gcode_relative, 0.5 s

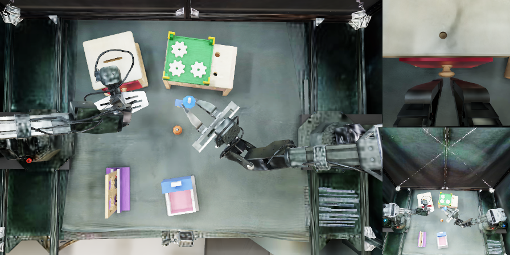R 98 -3 219, 66 75 0, -75 66 0, 17. L 139 195 64, 45 11 -89, 25 -97 1, 10. Camera -2 2 884, 6 -2 -100, 0 -100 2

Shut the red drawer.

T1 G91 G1 X0.0 Y0.0 Z0.0 A0.0 B0.0 C0.0 S0.0
T2 G91 G1 X11.6 Y2.8 Z0.6 A0.0 B0.0 C0.0 S8.8
